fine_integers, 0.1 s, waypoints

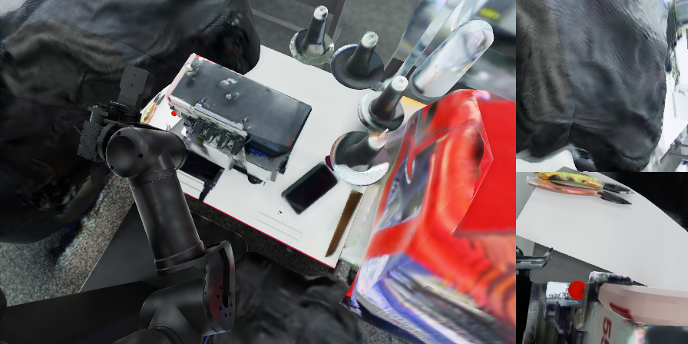R 373 -5 146, 39 5 -92, 11 -99 -1, 9. L 363 334 307, 80 -20 -57, -26 -97 -2, 107. Camera 220 -345 783, 26 13 -96, 44 -90 0
37290,-467,14645,-30445,-1688,-6310,939,36347,33438,30668,26759,-3646,14030,10735

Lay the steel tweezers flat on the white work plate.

42241,4549,14178,-30471,-1474,-6490,100,36347,33438,30668,26759,-3646,14031,10740
